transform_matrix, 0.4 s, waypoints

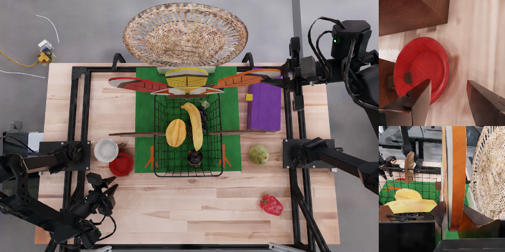R 198 -209 367, 1 93 -36, 100 3 8, 6. L -106 286 52, 51 -43 -74, -85 -9 -53, 32. Camera -2 -3 920, 13 -1 -99, 0 -100 1
right matrix: -0.089 0.996 0.005 0.198 0.357 0.027 0.934 -0.209 0.930 0.085 -0.358 0.367; gripper: 0.006
left matrix: -0.163 -0.846 0.508 -0.106 -0.896 -0.088 -0.434 0.286 0.412 -0.526 -0.744 0.052; gripper: 0.032

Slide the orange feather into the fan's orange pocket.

right matrix: -0.075 0.997 0.010 0.199 0.363 0.018 0.931 -0.197 0.929 0.074 -0.364 0.353; gripper: 0.000
left matrix: -0.173 -0.844 0.507 -0.105 -0.891 -0.086 -0.446 0.286 0.420 -0.529 -0.737 0.053
